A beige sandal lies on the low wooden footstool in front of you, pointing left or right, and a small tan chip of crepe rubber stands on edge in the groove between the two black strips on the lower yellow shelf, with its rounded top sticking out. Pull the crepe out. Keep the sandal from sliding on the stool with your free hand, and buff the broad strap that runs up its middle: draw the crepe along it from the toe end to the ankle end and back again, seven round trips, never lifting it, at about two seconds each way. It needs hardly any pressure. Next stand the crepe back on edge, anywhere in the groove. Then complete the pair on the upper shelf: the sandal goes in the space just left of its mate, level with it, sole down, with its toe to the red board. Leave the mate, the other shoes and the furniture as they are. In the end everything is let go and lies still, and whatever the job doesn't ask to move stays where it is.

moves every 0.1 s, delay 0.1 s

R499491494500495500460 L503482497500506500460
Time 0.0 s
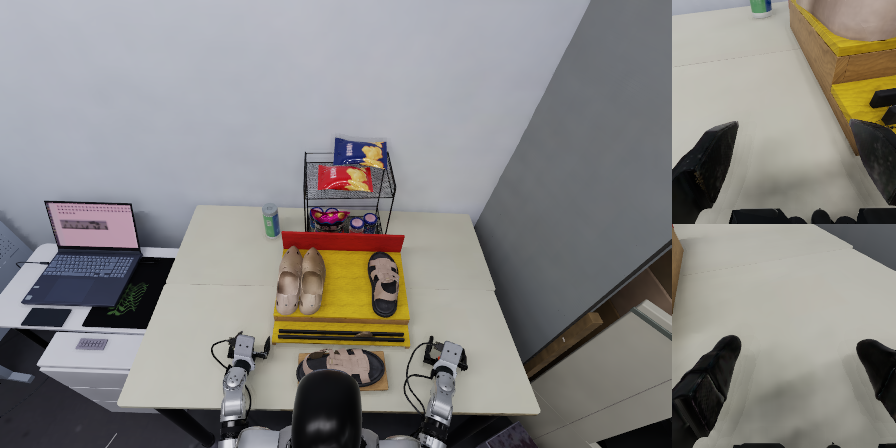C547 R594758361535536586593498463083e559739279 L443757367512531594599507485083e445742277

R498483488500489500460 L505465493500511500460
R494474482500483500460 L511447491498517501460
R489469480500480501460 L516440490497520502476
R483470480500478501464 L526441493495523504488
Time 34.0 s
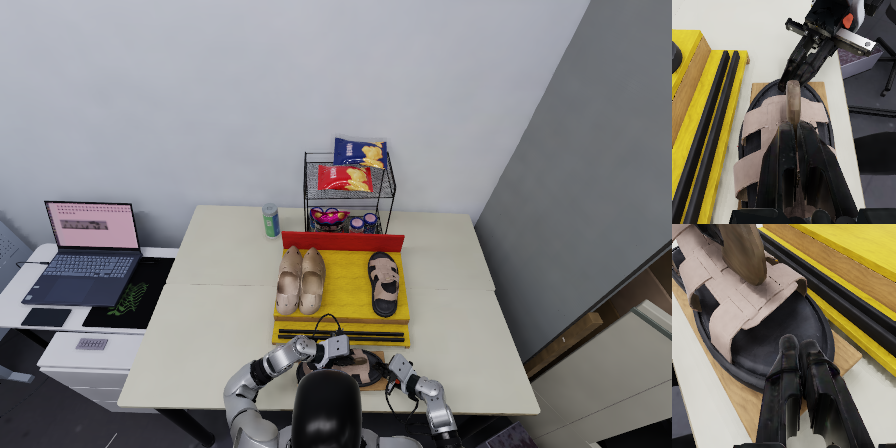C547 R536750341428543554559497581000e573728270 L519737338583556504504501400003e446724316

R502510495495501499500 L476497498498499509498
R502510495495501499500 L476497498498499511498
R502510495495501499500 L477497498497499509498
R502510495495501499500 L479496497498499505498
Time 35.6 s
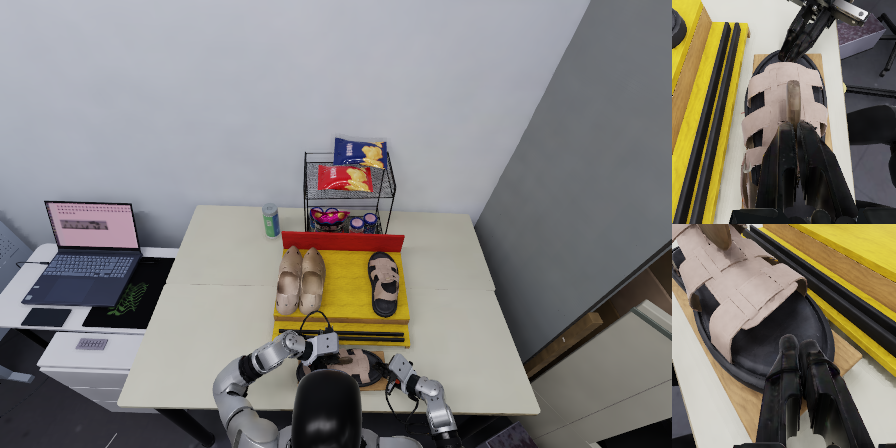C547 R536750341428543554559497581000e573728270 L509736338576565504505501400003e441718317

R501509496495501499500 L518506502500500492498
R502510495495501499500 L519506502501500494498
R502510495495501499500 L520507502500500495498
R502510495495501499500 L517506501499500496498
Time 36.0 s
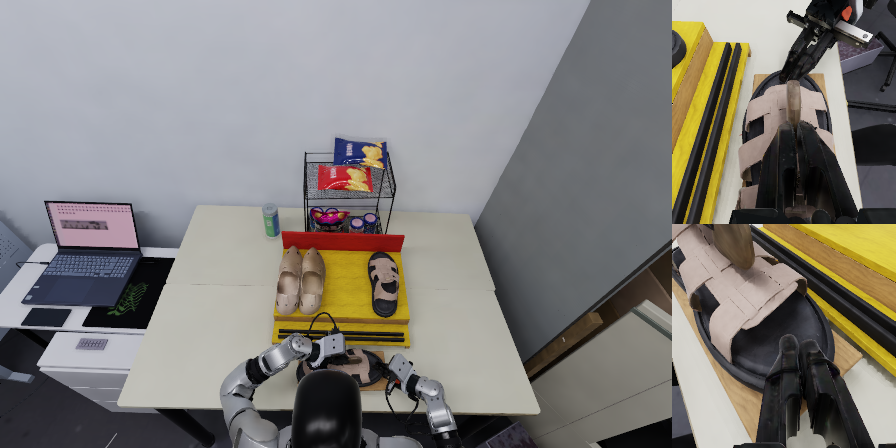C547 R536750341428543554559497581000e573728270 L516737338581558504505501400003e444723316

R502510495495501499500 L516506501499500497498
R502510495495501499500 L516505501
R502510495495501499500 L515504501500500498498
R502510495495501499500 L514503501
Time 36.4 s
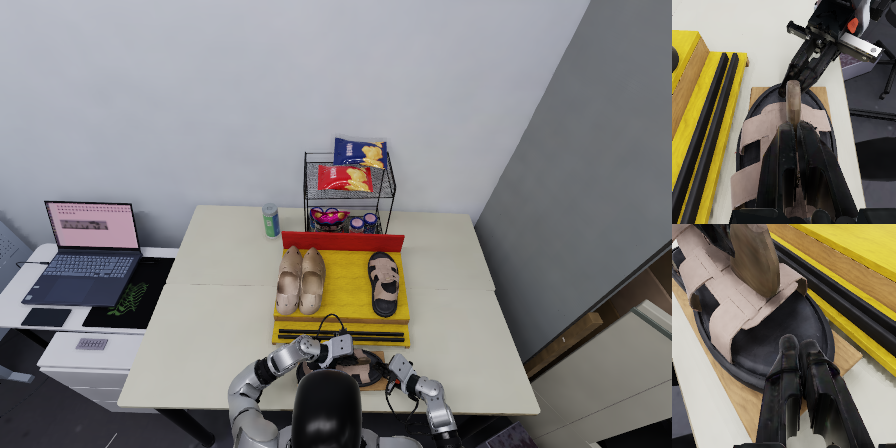C547 R536750341428543554559497581000e573728270 L523739338584554504505500400003e449725317

R502510495495501499500 L512503501
R502510495495501499500 L511503501
R502510495495501499500 L506503500
R502510495495501499500 L503503500
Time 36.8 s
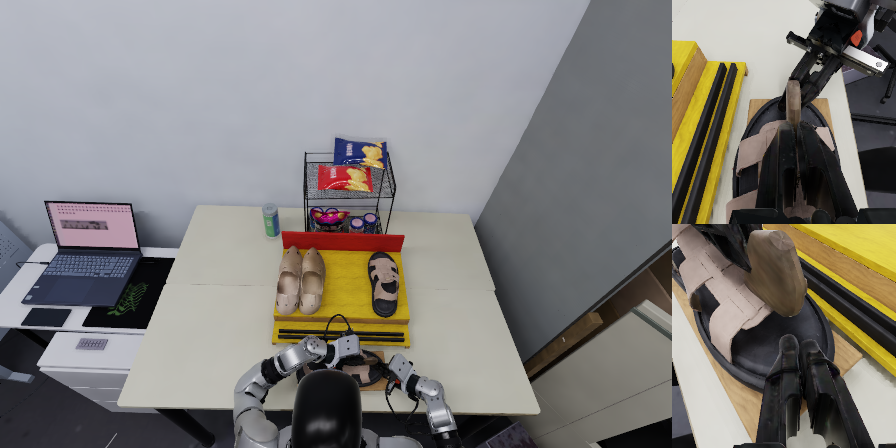C547 R536750341428543554559497581000e573728270 L527739338585553504504500400003e452726317

R502510495495501499500 L500502500
R502510495495501499500
R502510495495501499500
R502510495495501499500 L500502500
R502510495495501499500 L500502500
R502510495495501499500 L500502500
R502510495495501499500
R502510495495501499500 L500502500
R502510495495501499500
R502510495495501499500
R502510495495501499500
R502510495495501499500 L496502499
R502510495495501499500 L493502499
R502510495495501499500 L488501499
R502510495495501499500 L484500499
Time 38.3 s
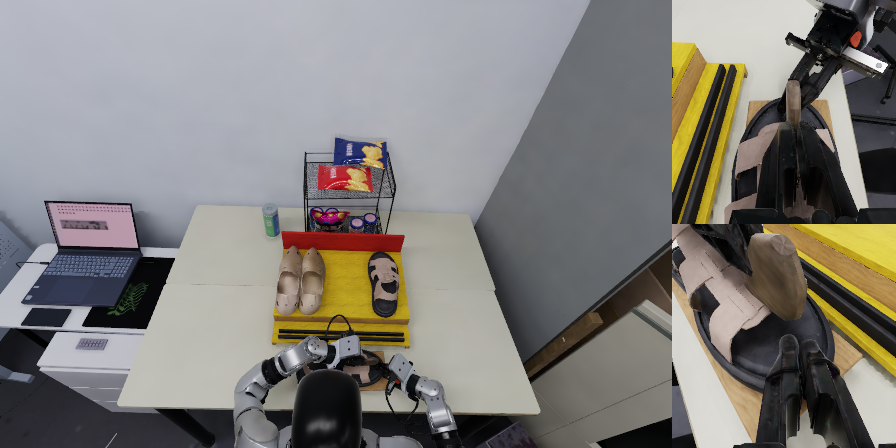C547 R536750341428543554559497581000e573728270 L527739338585553504504501400003e452726317

R502510495495501499500 L481500499499499502498
R502510495495501499500 L480499499499499503498
R502510495495501499500 L480498499499499504498
R502510495495501499500 L479498499498499504498
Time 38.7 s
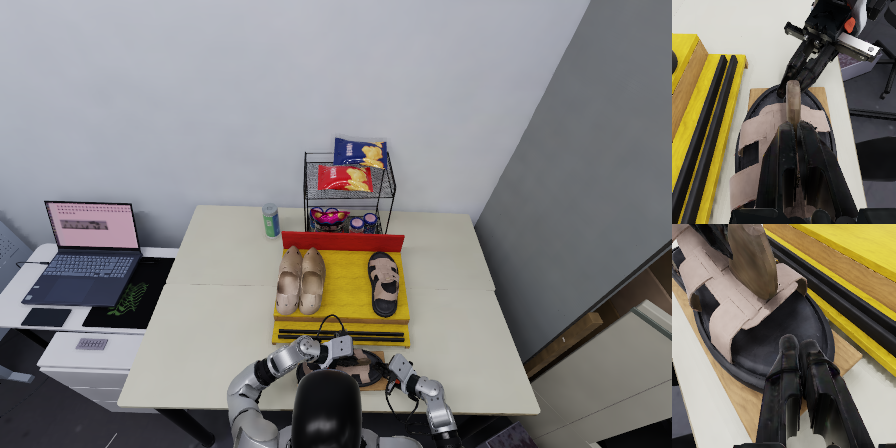C547 R536750341428543554559497581000e573728270 L522739338584554504504501400003e448725316

R502510495495501499500 L478497499498499505498
R502510495495501499500 L476498499498499506498
R502510495495501499500 L476498498498499509498
R502510495495501499500 L476497498498498510498
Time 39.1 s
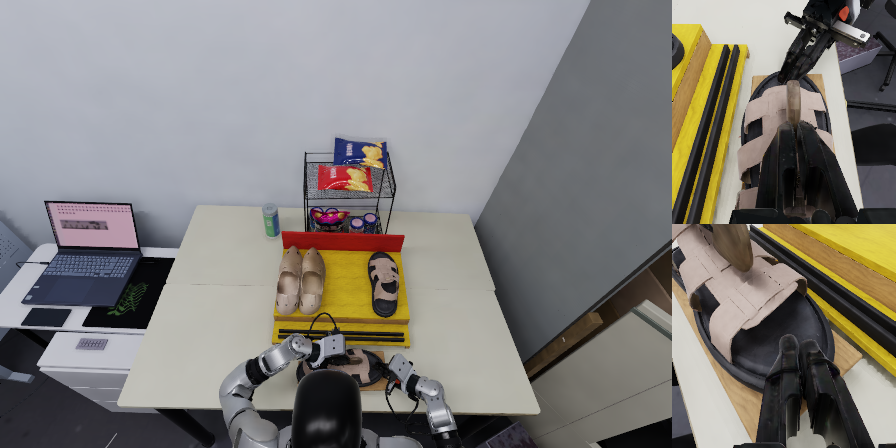C547 R536750341428543554559497581000e573728270 L516737338581558504503502400003e444722316

R502510495495501499500 L477497498497498509498
R502510495495501499500 L479496497497499505498
R502510495495501499500 L481496498498499502498
R502510495495501499500 L482496498
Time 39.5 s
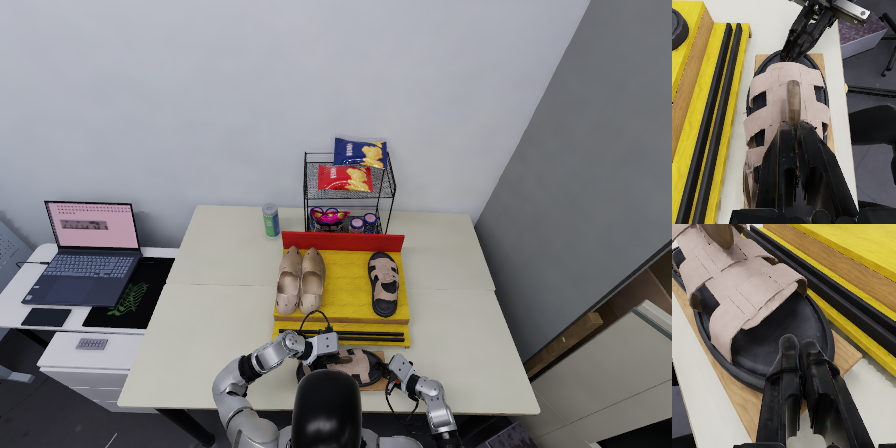C547 R536750341428543554559497581000e573728270 L509735338576565504505501400003e440718316

R502510495495501499500 L484497498
R502510495495501499500 L484498499
R502510495495501499500 L492501499
R502510495495501499500 L501502500
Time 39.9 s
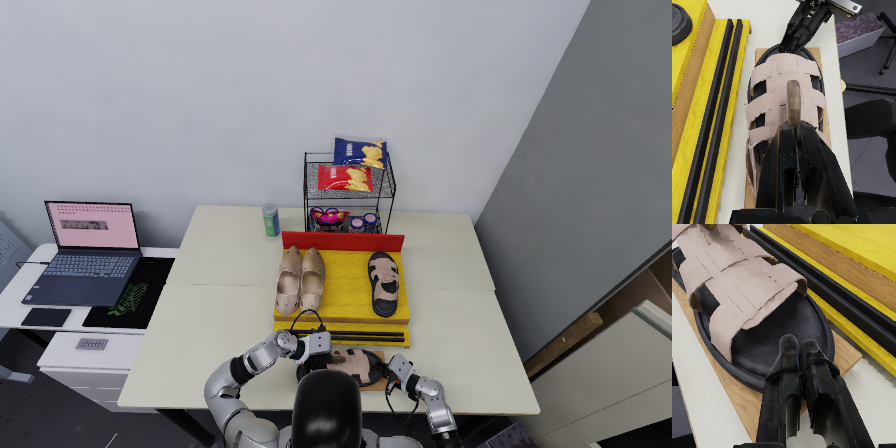C547 R536750341428543554559497581000e573728270 L504734338576565504504501400003e437717315

R502510495495501499500 L508504500
R502510495495501499500 L512505500
R502511495495501499500 L515506500
R502511495495501499500 L515508500499500499498
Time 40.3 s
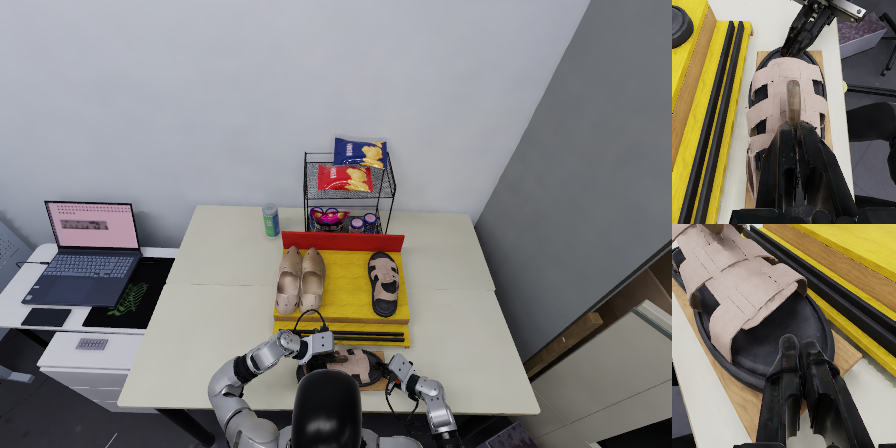C547 R536750341428543554559497581000e573728270 L507734338576565505505501400003e439717316

R502510495495501499500 L516508501500500496498
R502510495495501499500 L517506501501500493498
R502510495495501499500 L518506501500500493498
R502510495495501499500 L519506502500500494498
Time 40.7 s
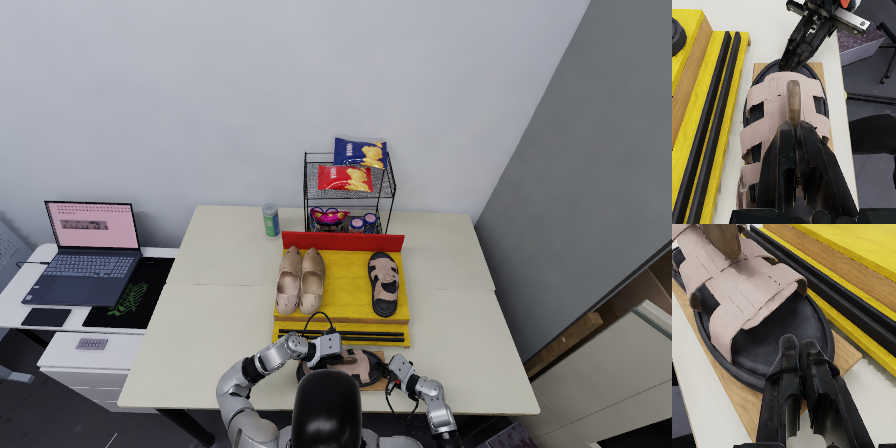C547 R536750341428543554559497581000e573728270 L512736338579562504505501400003e442721316

R502510495495501499500 L519507502500500495498
R502510495495501499500 L518507501500500496498
R502510495495501499500 L516506501500500497498
R502510495495501499500 L516505501
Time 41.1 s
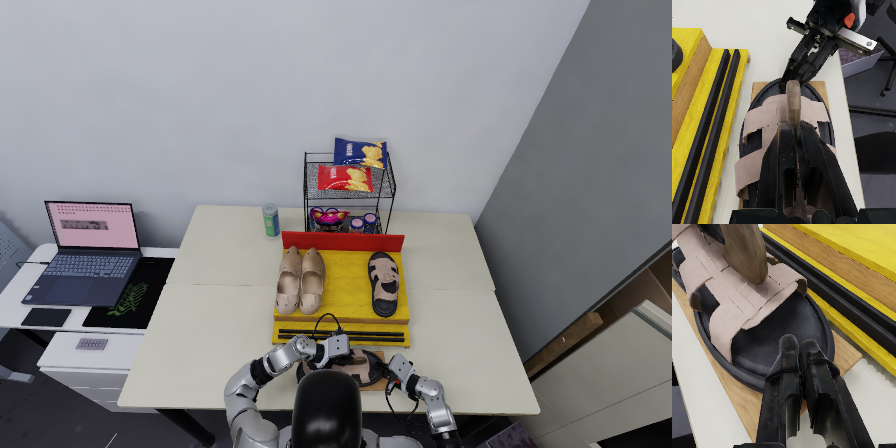C547 R536750341428543554559497581000e573728270 L520738338583556505505501400003e446724316

R502510495495501499500 L515504501499500498498
R502510495495501499500 L514504501
R502510495495501499500 L512503501
R502510495495501499500 L511503501500499499498
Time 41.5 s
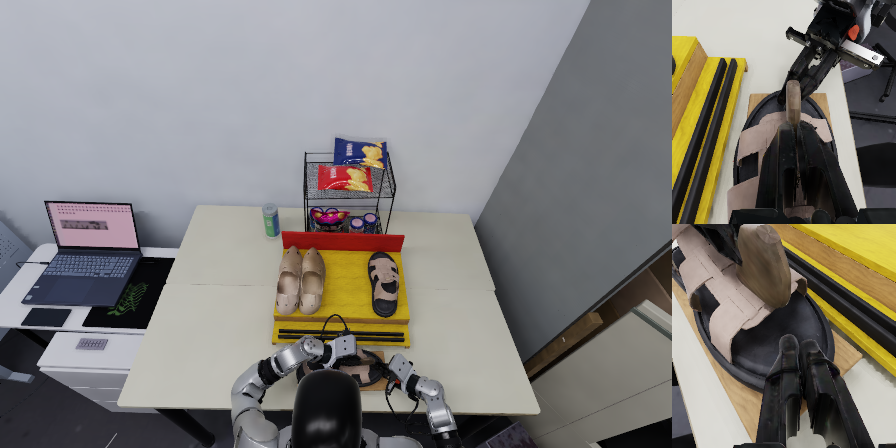C547 R536750341428543554559497581000e573728270 L526739338585553504504500400003e451726317

R502510495495501499500 L504490505500500501498
R502510495495501499500 L500476508500500503498
R508498496495502499500 L494471521500501509498
R513486496495503499500 L493470530499502512498
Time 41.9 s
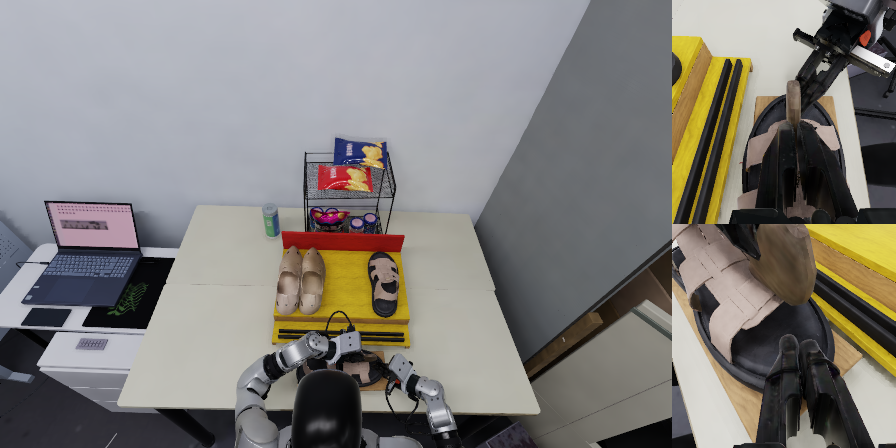C547 R536750341428544554559498581000e573728270 L526736341581558505506501400003e454722321

R527476498496506499500 L491483536499504515498
R535468501499507500500 L490497538498503516498
R540463505503507501500 L490513541500503515498
R544466507503509502500 L491522541501503514498
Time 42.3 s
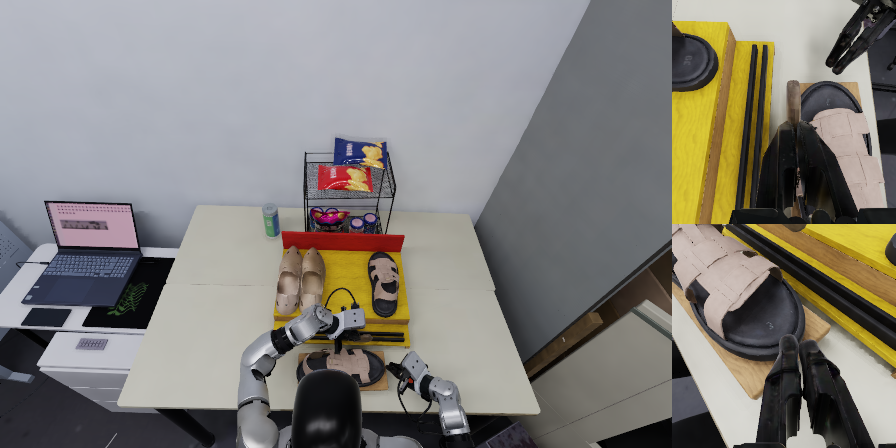C547 R547745339434550556566502575000e576723268 L523732354568574502503500400003e459707328

R549472508503510502500 L494527531501504510498
R550475508503511501500 L496525523502503506498
R546479507503510500500 L499520515503503502498
R541481506503508500500 L502515509503503499498
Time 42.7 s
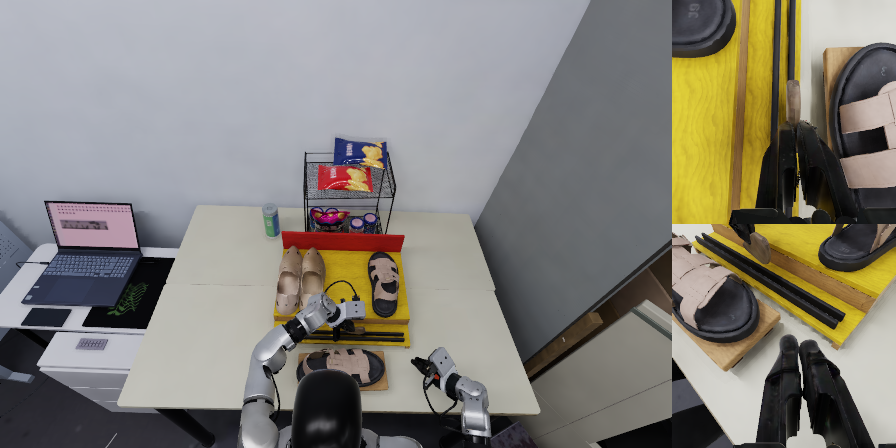C547 R564738340442549565575503566000e579718267 L520744364557582501502499400003e465704330

R524486504503504500500 L504506505503503498498
R511490504504502500500 L505497503503503498498
R502492503504499500500 L506492502503503498498
R500492503503499499500 L506491501502502498498
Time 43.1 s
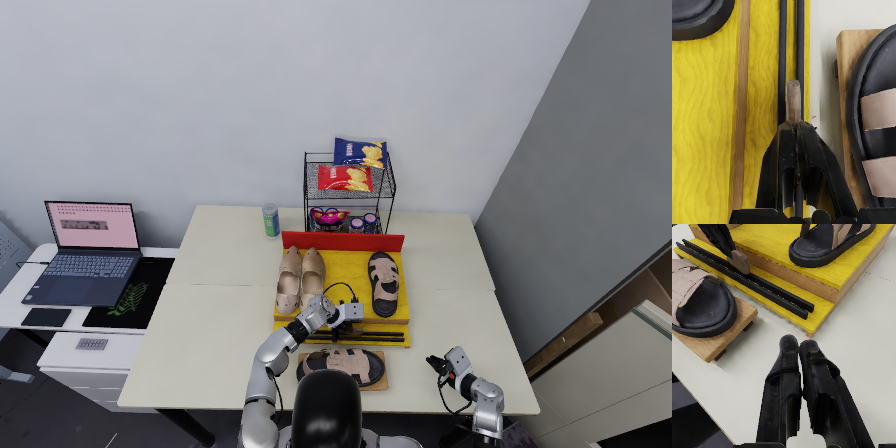C547 R572736340446549568579503561000e580716267 L519749365556583501502500400003e467706329

R500493503503499499500 L507491501502503497498
R499493503503499499500 L507491500502503497498
R499494502503499500500 L506492501502502498498
R499496501 L504493500
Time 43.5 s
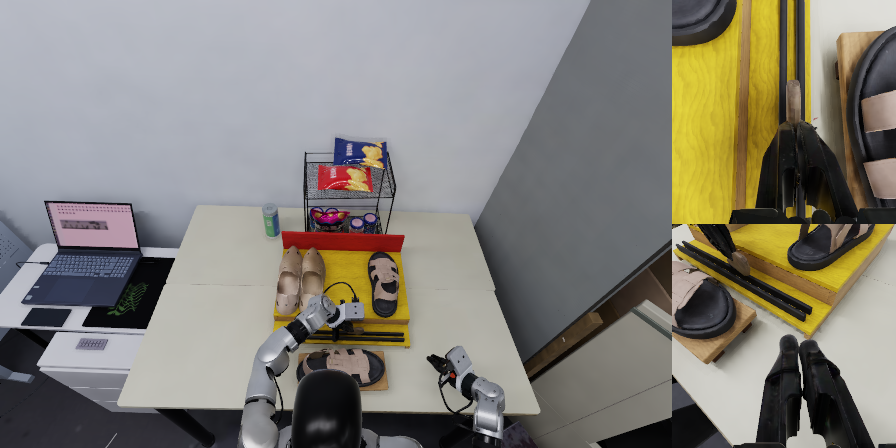C547 R572735341446548569579502561000e580716267 L520748366557582501500501400003e467706329

R499497501 L502496500
R499498500 L501498499
hold
hold
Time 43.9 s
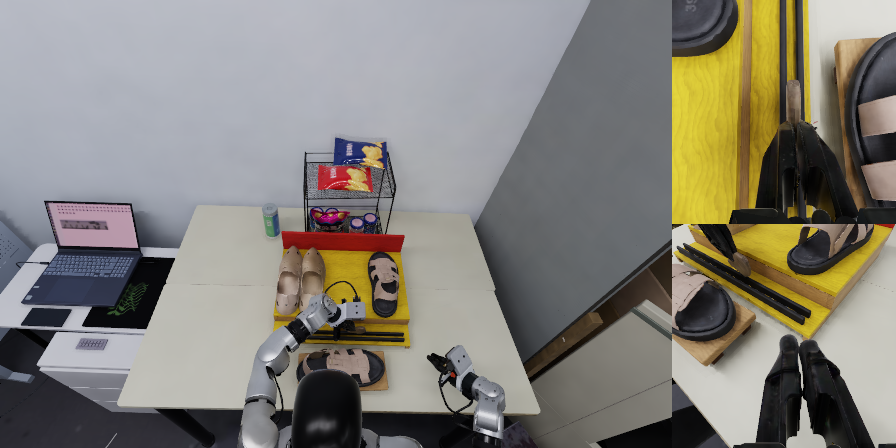C547 R572734341446547569579501561000e580716267 L521746366557582501499502400003e467706329

hold
hold
L500505501500500500507
L500509501
L500513500
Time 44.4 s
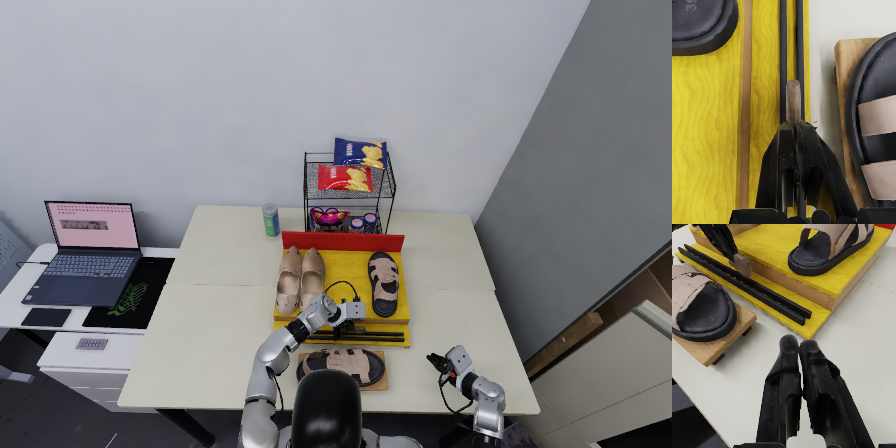C547 R572734341445547569579501561000e580716267 L521747366558582501500502400003e467706329

L500514499
L499513500
L499511500
L499511499
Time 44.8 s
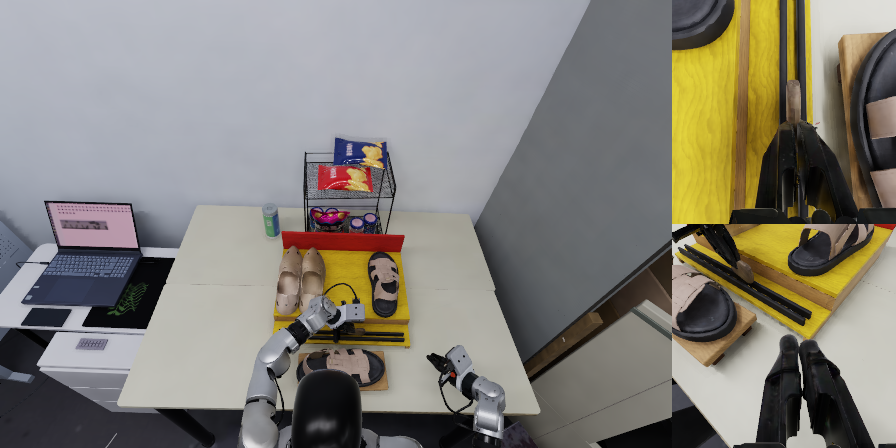C547 R572734341445547569579501561000e580716267 L521750366558581501500501400003e468708329

L500512499
L499513499
L499510499
L499507499
